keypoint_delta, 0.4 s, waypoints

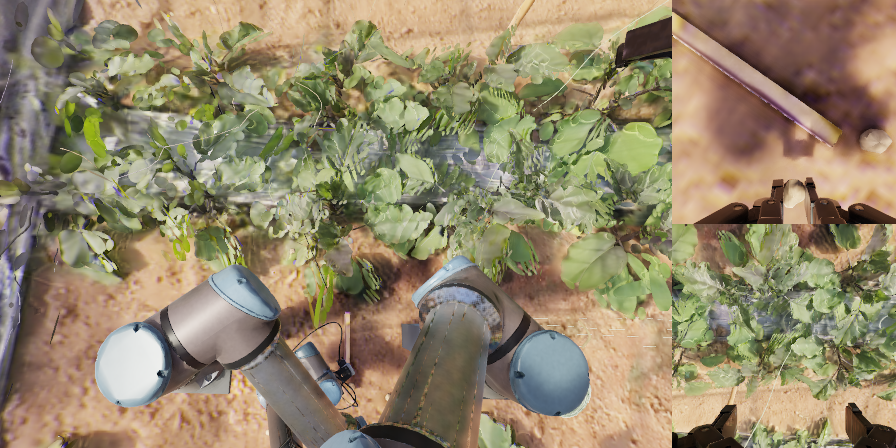R 366 337 288, 2 88 48, -100 2 0, 88. L -27 1418 -220, 0 100 1, 55 1 -83, 19. Camera 1470, -1 97 25, 100 1 0

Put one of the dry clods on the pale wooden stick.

L546499588495499521504500478
